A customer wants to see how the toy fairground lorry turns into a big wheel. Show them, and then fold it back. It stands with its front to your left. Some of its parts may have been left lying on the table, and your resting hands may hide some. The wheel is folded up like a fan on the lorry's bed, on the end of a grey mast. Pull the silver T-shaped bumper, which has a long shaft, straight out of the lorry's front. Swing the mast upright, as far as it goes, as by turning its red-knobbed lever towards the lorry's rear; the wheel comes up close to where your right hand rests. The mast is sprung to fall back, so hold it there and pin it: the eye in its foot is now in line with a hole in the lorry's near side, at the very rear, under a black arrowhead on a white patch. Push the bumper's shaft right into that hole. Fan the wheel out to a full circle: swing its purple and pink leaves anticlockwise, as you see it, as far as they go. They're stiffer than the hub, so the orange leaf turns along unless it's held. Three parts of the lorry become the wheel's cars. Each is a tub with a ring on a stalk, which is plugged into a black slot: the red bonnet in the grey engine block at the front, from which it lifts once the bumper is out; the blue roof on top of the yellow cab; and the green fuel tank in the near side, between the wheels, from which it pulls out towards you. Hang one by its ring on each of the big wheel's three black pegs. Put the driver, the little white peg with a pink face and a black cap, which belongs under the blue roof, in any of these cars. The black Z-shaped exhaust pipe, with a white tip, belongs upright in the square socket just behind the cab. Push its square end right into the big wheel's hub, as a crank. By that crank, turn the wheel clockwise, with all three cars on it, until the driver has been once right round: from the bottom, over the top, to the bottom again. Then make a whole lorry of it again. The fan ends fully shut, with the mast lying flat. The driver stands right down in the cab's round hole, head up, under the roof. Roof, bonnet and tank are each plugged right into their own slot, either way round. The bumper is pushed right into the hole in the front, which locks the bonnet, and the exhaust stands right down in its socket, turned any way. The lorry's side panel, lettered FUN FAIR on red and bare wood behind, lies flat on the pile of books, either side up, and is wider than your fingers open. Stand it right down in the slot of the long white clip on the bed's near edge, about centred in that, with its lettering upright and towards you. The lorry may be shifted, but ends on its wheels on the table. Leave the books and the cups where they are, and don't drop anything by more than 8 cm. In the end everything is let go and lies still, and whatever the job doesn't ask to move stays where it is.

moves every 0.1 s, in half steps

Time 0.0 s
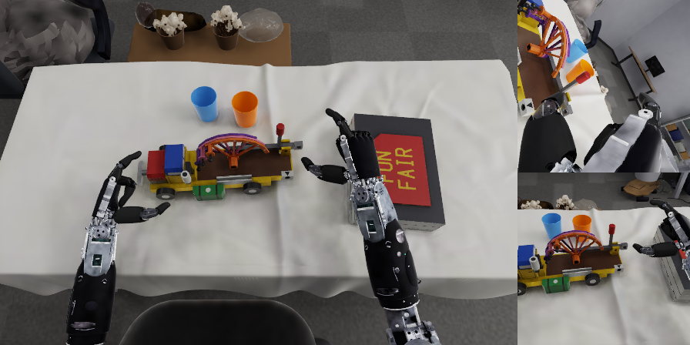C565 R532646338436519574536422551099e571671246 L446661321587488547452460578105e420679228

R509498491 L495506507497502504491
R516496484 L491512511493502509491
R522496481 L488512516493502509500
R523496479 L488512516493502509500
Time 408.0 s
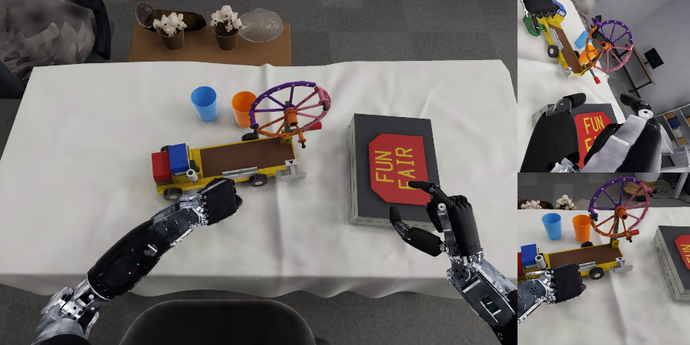C565 R566640303438521576538423552047e613625212 L478683318492586551598498519069e417666257

L502502488
L503502492
L501500496
hold
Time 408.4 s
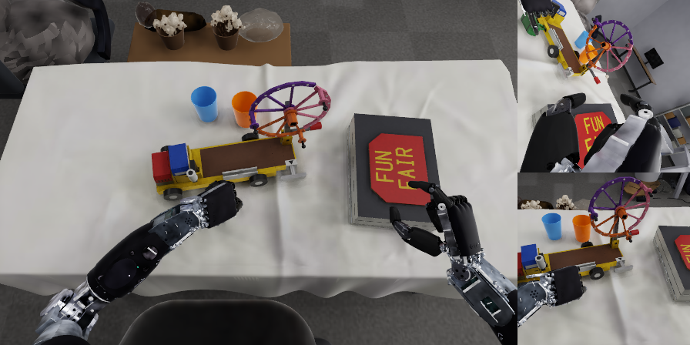C565 R566640303438521576538423552047e613625212 L478683317492586550598498519069e417667256

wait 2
L502498500503508504490
L502496502507514509490
L501494504507508505490
hold
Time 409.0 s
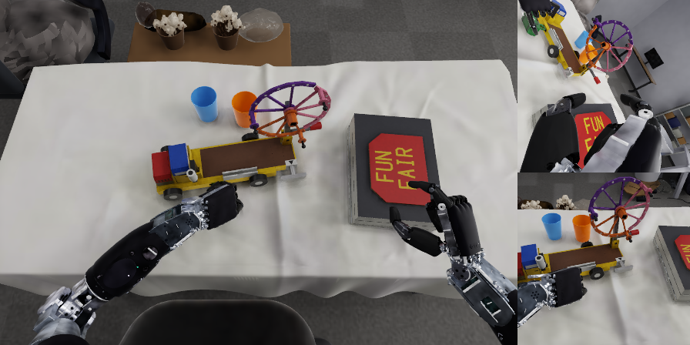C565 R566640303438521576538423552047e613625212 L478683317492584553599501514069e416666257

L499498504
L499498508
L499498510e494486513
L499498508e494486513
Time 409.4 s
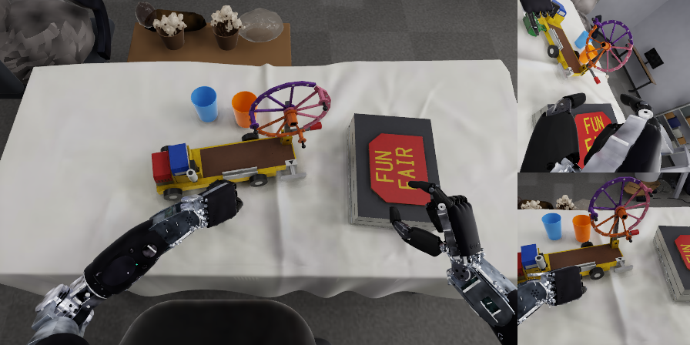C565 R566640303438521576538423552047e613625212 L478683318492584553599500514069e415664258

L497496508
L499498510
L500498512
L499498508
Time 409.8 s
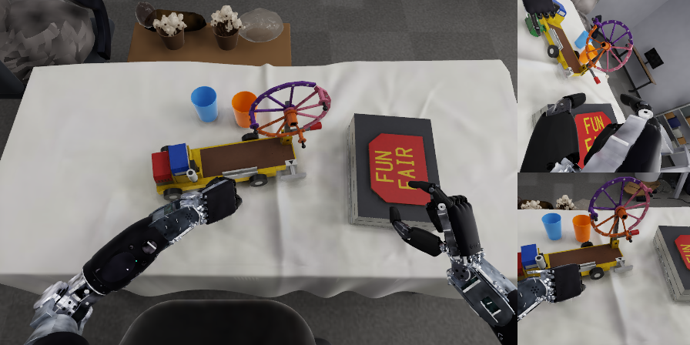C565 R566640303438521576538423552047e613625212 L477683320492584553599501514069e415663259

L501498504
hold
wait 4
L499498506
L498498512
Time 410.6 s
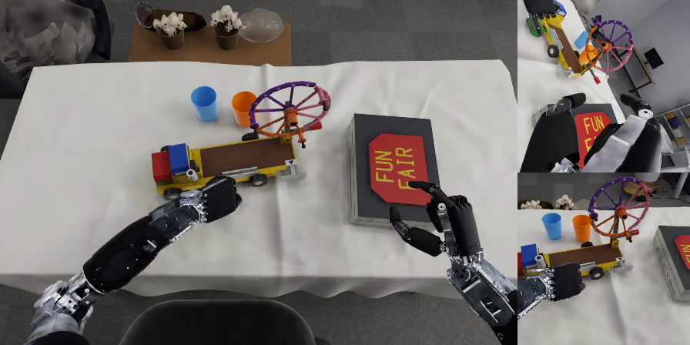C565 R566640303438521576538423552047e613625212 L477683321492584553599501514069e415663260

L498498514
L498498512
L499498510
L499498510
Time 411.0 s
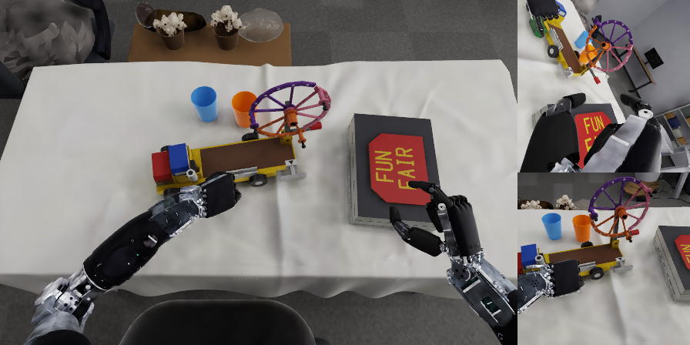C565 R566640303438521576538423552047e613625212 L477683323492584553599501514069e416662261

L499498510e495486511
L499498508e496486513
L497498510
L497498510
